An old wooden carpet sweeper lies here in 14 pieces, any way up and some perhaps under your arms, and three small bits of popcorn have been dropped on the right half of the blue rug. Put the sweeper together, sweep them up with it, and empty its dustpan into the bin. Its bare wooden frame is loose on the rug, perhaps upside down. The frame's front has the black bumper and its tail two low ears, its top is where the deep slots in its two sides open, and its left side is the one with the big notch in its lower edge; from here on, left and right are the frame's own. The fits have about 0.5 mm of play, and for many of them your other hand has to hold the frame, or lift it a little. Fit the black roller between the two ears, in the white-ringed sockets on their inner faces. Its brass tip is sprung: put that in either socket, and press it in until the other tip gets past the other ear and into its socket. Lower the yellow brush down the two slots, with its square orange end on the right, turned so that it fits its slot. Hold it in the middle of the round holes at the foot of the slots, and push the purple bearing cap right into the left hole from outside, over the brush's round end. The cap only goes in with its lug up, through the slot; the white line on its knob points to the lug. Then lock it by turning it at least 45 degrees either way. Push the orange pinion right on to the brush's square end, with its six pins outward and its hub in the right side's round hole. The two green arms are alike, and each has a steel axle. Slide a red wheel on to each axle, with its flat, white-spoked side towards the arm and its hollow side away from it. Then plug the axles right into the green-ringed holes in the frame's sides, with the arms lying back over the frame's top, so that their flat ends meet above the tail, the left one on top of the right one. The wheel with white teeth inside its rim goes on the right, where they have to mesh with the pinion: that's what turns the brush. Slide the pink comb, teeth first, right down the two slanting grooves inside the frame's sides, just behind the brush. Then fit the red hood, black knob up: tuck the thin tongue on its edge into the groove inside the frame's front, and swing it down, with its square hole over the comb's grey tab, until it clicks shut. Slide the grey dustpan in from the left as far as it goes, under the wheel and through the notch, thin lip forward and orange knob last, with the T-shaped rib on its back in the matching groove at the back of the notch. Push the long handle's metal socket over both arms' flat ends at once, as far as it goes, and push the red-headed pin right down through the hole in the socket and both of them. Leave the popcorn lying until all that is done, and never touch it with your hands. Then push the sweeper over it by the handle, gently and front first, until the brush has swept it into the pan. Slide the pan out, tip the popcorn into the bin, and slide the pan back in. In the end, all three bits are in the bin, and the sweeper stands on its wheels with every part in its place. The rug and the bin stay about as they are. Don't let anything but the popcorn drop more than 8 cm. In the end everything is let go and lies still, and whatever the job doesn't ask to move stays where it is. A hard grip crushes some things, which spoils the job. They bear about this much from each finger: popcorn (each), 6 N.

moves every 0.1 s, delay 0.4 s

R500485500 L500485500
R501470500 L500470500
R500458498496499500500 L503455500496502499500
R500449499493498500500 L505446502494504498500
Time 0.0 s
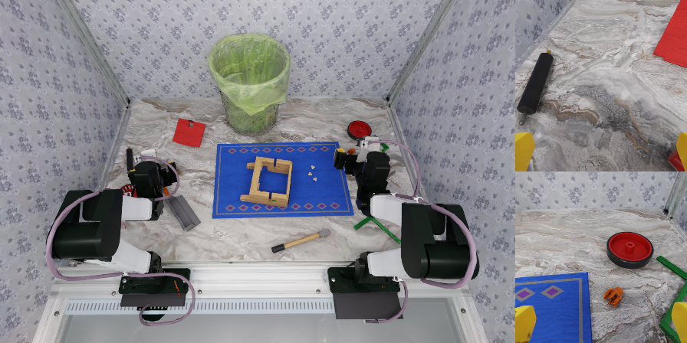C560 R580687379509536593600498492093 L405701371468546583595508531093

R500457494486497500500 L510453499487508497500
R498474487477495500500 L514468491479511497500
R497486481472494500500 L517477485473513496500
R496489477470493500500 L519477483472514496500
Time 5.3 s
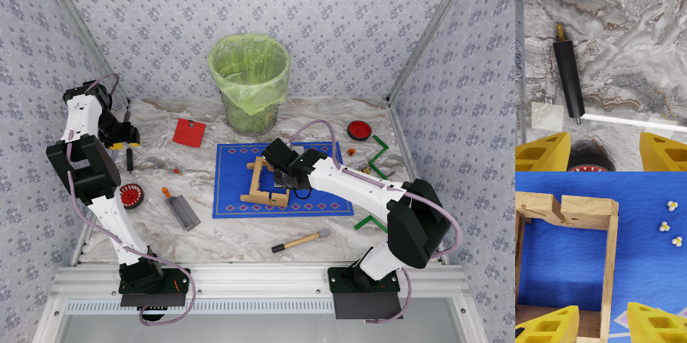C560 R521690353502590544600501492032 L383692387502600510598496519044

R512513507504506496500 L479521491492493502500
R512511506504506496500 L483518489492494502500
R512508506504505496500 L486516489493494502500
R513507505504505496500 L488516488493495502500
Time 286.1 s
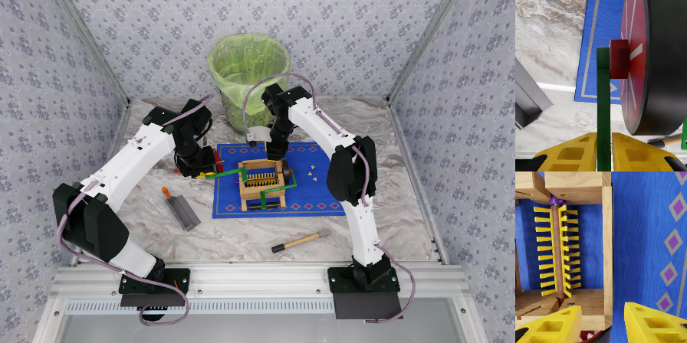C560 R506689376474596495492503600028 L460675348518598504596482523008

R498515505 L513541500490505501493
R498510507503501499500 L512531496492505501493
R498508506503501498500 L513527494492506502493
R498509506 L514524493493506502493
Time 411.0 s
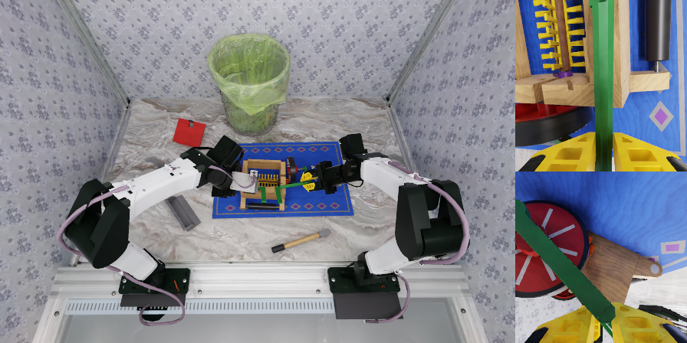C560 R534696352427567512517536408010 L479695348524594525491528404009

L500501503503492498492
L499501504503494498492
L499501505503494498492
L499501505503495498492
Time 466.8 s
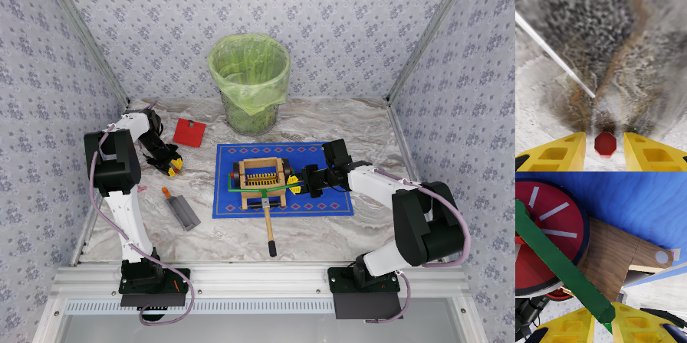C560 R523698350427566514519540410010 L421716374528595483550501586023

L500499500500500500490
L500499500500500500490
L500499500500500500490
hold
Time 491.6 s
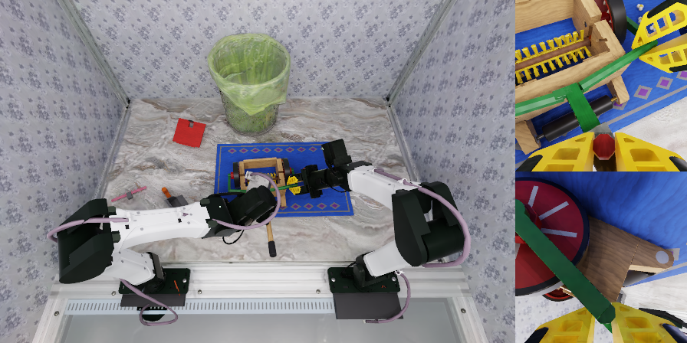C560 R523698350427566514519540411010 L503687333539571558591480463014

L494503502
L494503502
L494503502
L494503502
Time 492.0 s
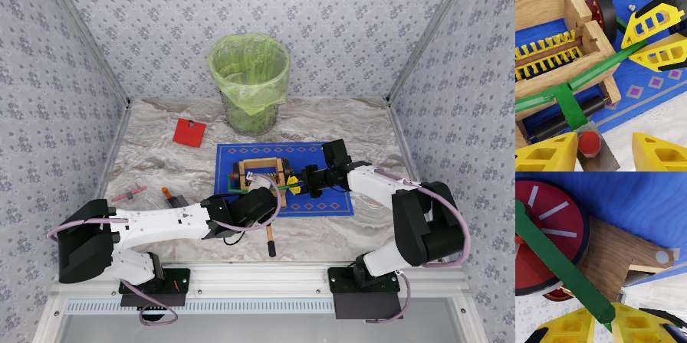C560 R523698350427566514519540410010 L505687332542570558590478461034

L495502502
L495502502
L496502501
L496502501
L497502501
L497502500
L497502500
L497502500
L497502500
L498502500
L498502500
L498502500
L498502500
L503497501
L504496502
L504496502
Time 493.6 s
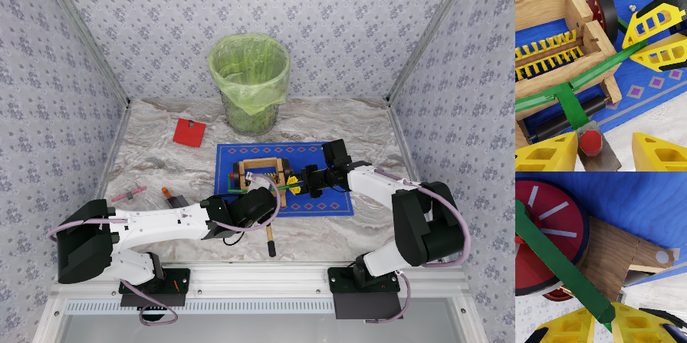C560 R523698350427566514519540410010 L504688332541571557590479462034

L501490501501500499500
L498485500
L494472494
L490460488501500500500
L476460491502496500500
L465465499504492500500
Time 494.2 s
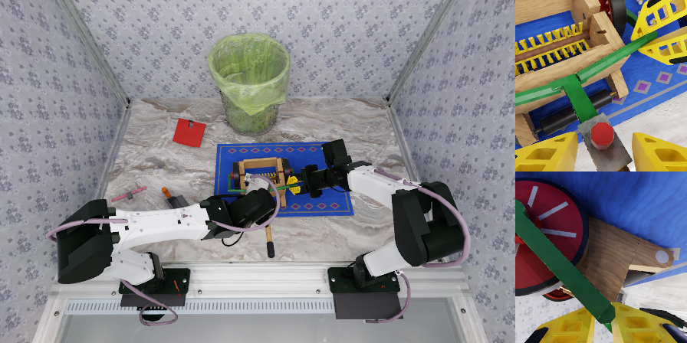C560 R523698350427566514519540410010 L503688332539572557591480463034

L472470507506491497500
L473478511507489496500
L471484514507488496500
L468485516508487495500
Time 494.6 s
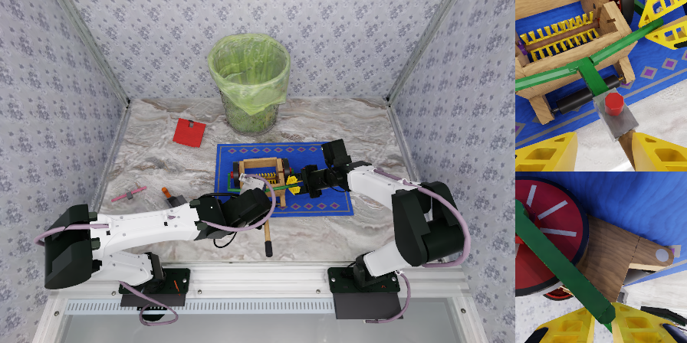C560 R523697350426566514518539410010 L496684328535576554592484463035

L467482517509487494500
L469481518510487494500
L469482518510488494500
L468484518510488495500
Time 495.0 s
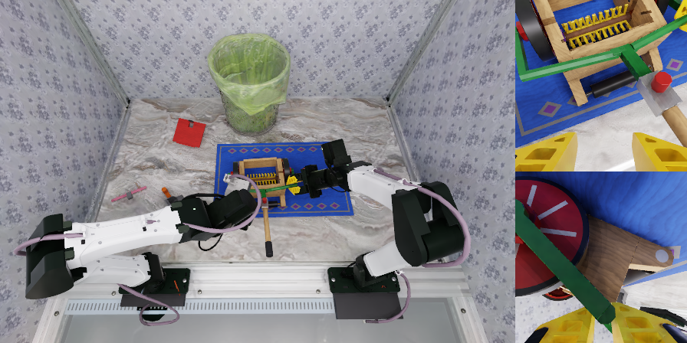C560 R523698350426566514519539410010 L485684327528578556594488469035

L467484518510488495500
L468484517511488496500
L468485517511489497500
L468486517511490497500
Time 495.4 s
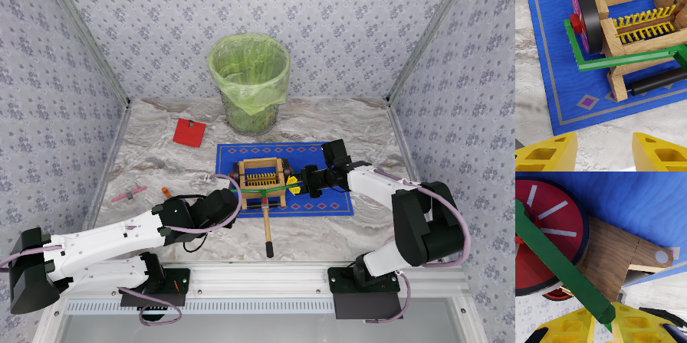C560 R523698350426566514519540410010 L472685329521577560597490479035

L467486518511490498500
L468487518511491498500
L469488518511492499500
L469489517511492499500
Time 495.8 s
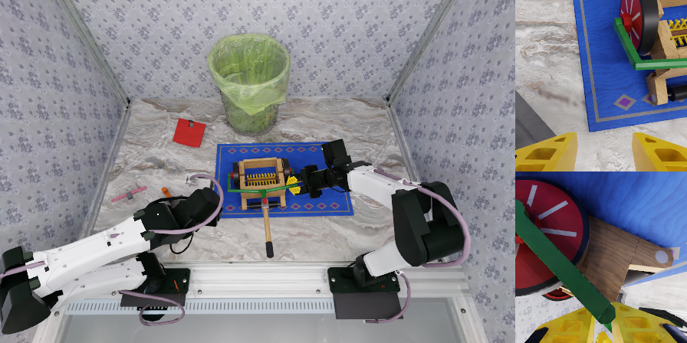C560 R523698350426566514519540410010 L460686330513576563599491490035

L470488517511493499500
L472488517511494498500
L473489517511495498500
L474489518511496498500
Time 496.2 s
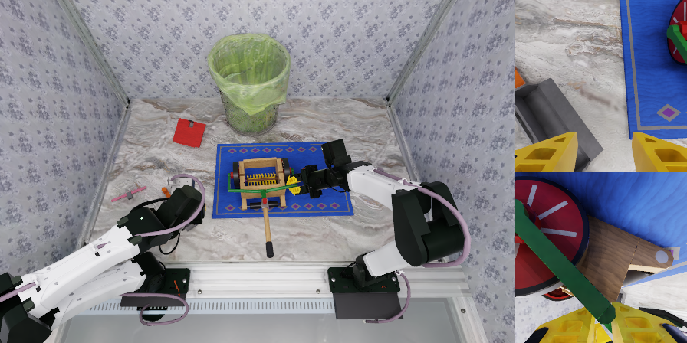C560 R523698350426566514519540410010 L446689332503575566600494502035

L475487521512497498500
L477485524514497498500
L478484526516498498500
L477483528517499499500
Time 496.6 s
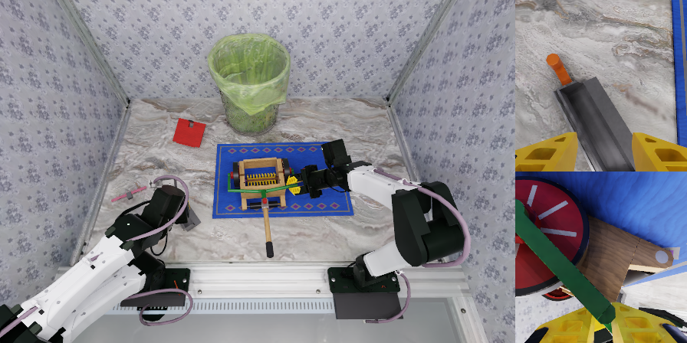C560 R523698350426566514519540410010 L432693332492575566599498514035

L475481530518499500500
L474479532519499501500
L474478533519500503500
L471479534519499504500
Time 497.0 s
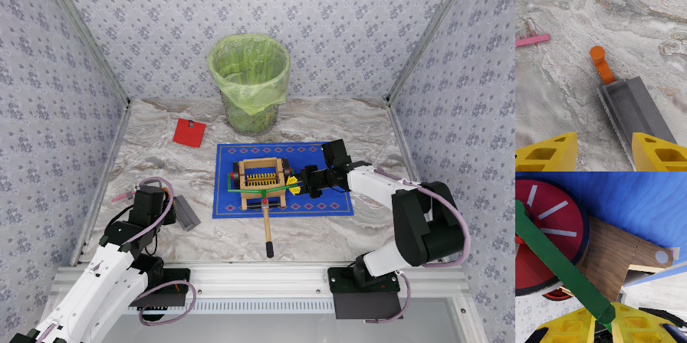C560 R523698350426566514519540410010 L420697332485576563597499524035

L469480534518499505500
L465481535518498506500
L461480536519498508500
L460479537520498509500
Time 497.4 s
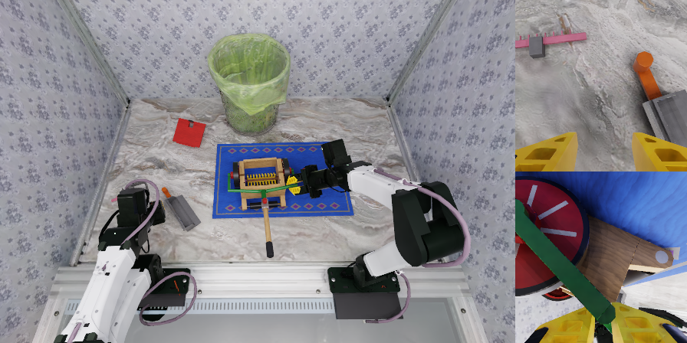C560 R523698350426566514519540410010 L409701333478575562594499534035

L465474537520500510500
L469472538521501510500
L471470538521502511500
L473472535519501511500
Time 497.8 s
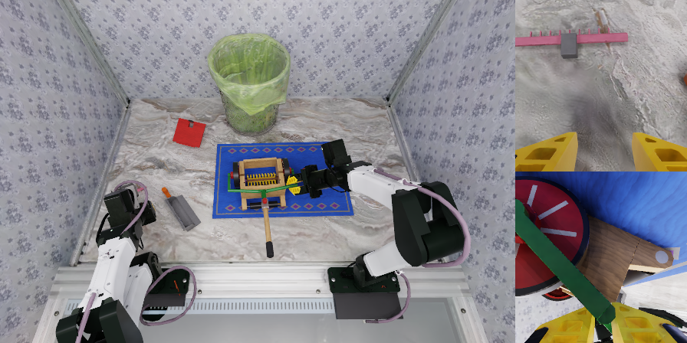C560 R523698350426566514519540410010 L399707333473576559591499542035

L475471534518501511500
L479469532518502510500
L482470531518502510500
L485472530517503510500
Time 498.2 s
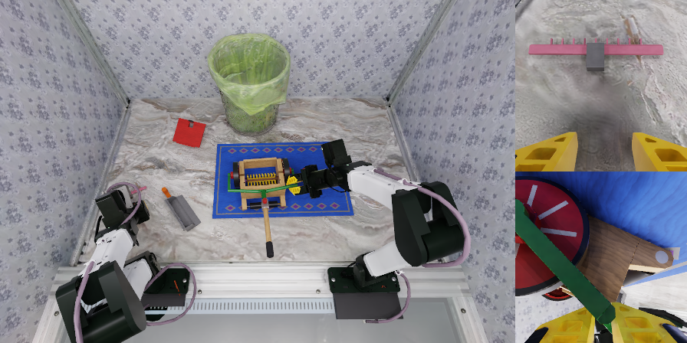C560 R523698350426566514519540410010 L392711335470575559589499546035

L488476530515503509500
L488476530515503509500
L488475530515503509500
L488474529516503509500
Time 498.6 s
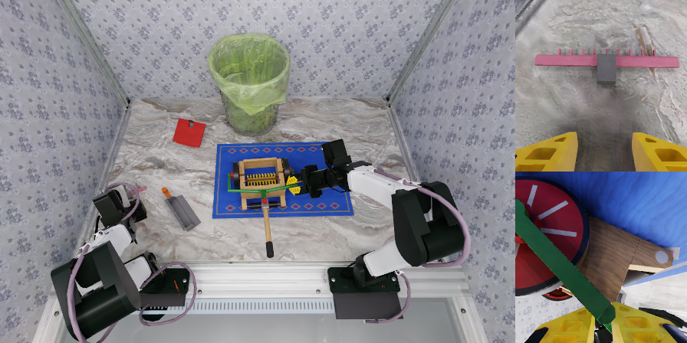C560 R523698350426566514519540410010 L389712337469573560588499547035

L489472528515503509500
L489470527515503509500
L490469526515503509500
L490470525514502509500
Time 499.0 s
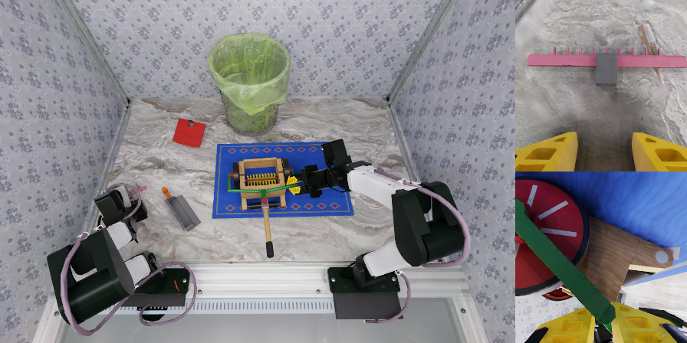C560 R523698350426566514519540410010 L388715339469573560589499547035

L490471524514502508500
L490471524513502508500
L491473522513502508500
L492475520511502507500
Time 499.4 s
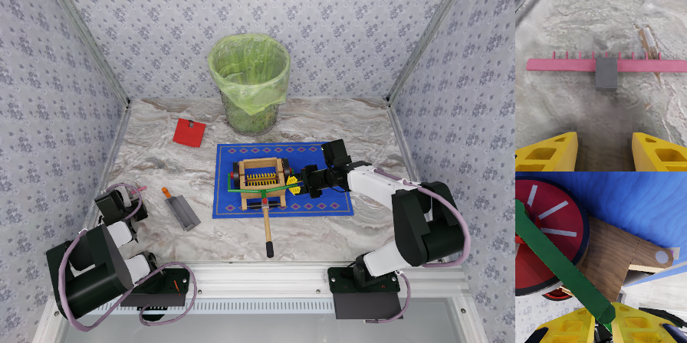C560 R523698350426566514519540410010 L388715339469572561589499546035

L493478518510502506500
L495482514508501504500
L496486511506501503500
L497490508504500502500
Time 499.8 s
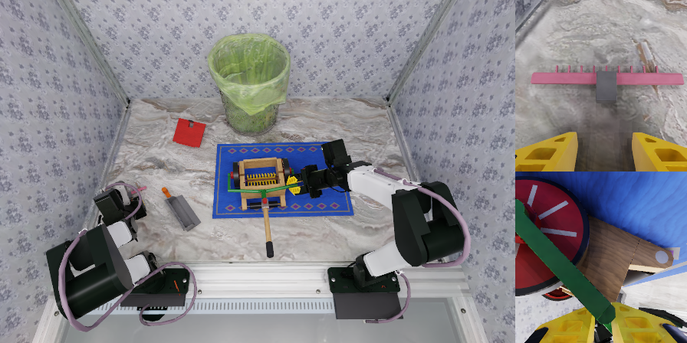C560 R523698350426566514519540410010 L387713341467569565589500546035

L498495504
L499498501
hold
hold
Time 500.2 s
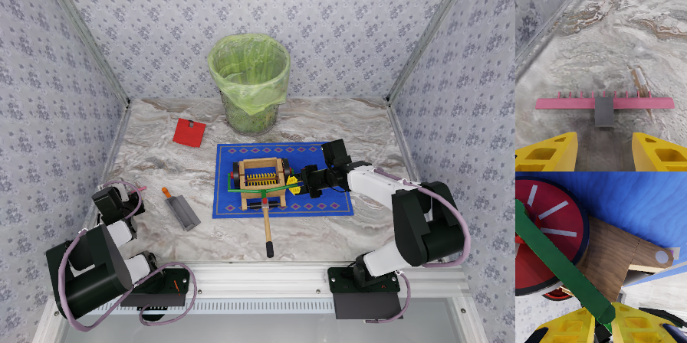C560 R523698350426566514519540410010 L386709345465563569589500545035

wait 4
L500502499
L500502499
L500502499
L498507501
L497512504
L496514506
L496506507
L495500508504500502500
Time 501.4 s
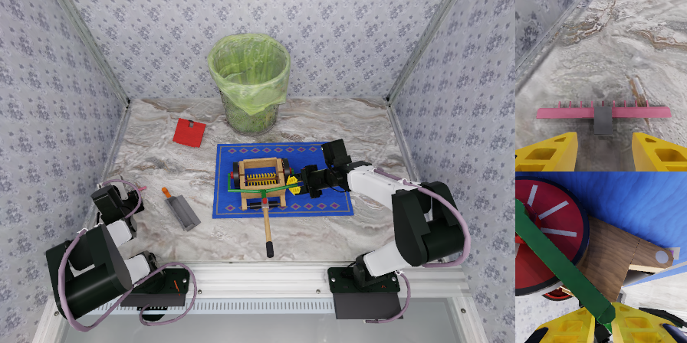C560 R523698350426566514519540410010 L385707346465562570590500544035

L495499509504500502500
L496503508503500501500
L497504507503500501500
L497502507503500501500
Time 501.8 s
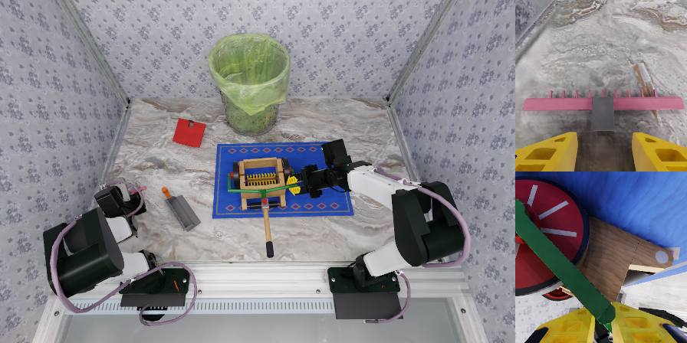C560 R523698350426566514519540410010 L385713346466565568590500544035

L497501507503500501500
L497499506503500501500
L498498505503500501500
L499497503503500501500
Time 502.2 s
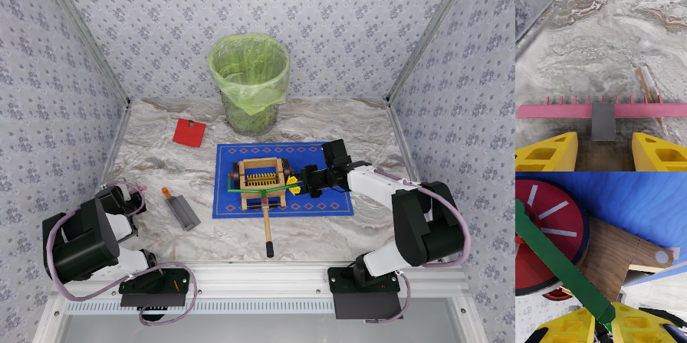C560 R523698350426566514519540410010 L384715347466565568590500544035

L500498502
hold
L500501501501500500491
L501501500501500500491
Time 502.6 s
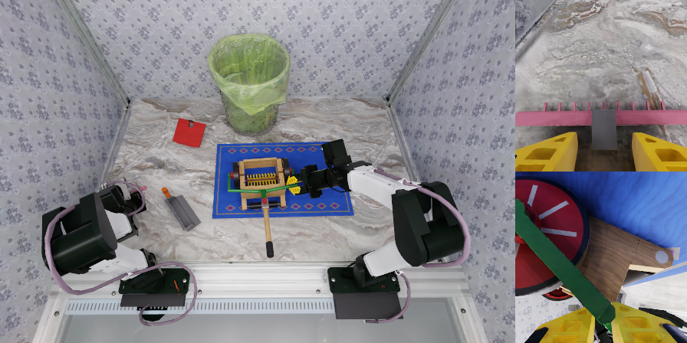C560 R523698350426566514519540410010 L384715348466564569590500544035

L501502499500500499495
hold
L502502498
L502502498
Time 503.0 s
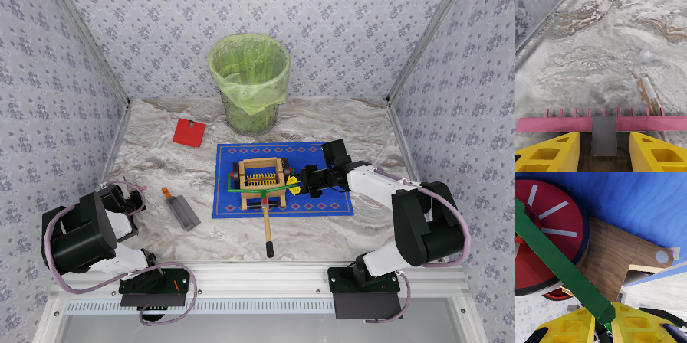C560 R523698350426566514519540410010 L383714349465562570590500544029

L502502498500500500474
L502502498499500500474
L502502498499500500486
L501502498499500500486
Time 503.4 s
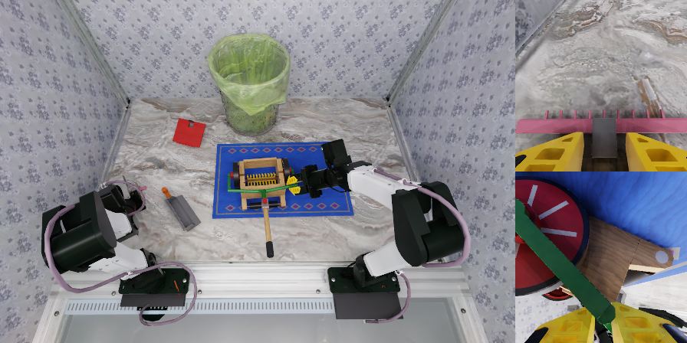C560 R523698350426566514519540410010 L383714349465562570590500544026

L500502497499500500486
L500502497
L500502498
L500502498
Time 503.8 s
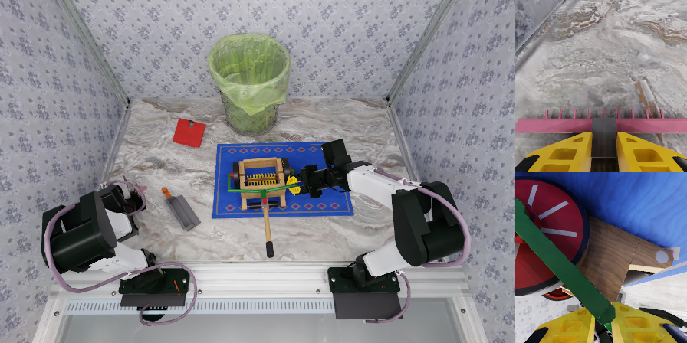C560 R523698350426566514519540410010 L384714350465562571590500544015

L500501498
L500501499
L500501499
hold
L500501499
L500501499
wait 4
L500487499
L501472499
L507458500499501499490
L512450504498501499490
L528454503492503497490
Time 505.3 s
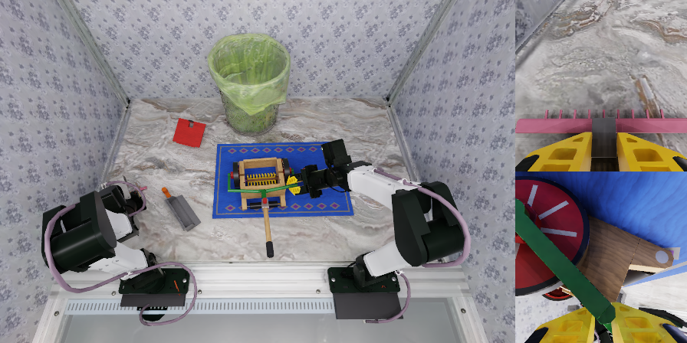C560 R523698350426566514519540410010 L384714349466562570590500544015

L540462498487502495490
L541475493484500494490
L535484489484498495490
L529489487485496496490
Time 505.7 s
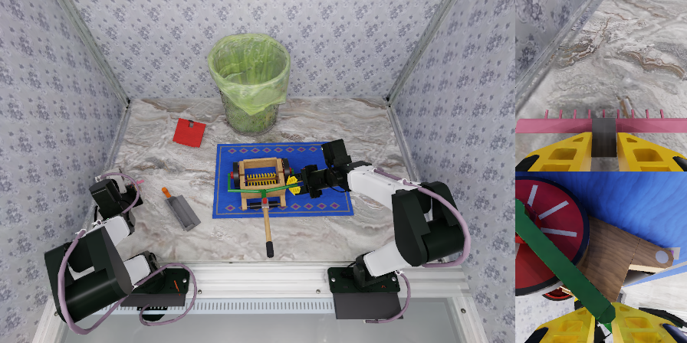C560 R523698350426566514519540410010 L387700351467559573591500541015

L527486489487496497490
L528480493490496498490
L528477496492496498490
L528479497492496498490
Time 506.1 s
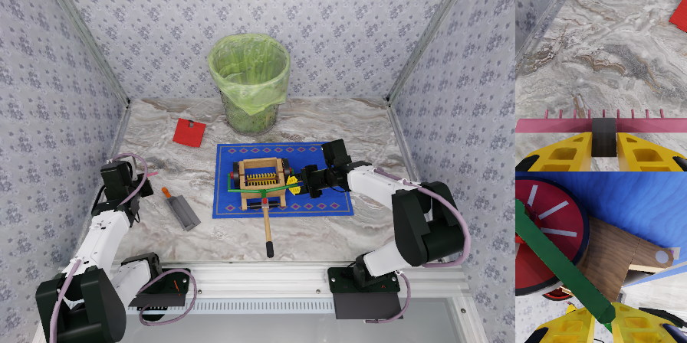C560 R523698350426566514519540410010 L401691352476569568594500533015

L528483497490496499490
L528485497490496499490
L529485497490496499490
L529485497491496499490
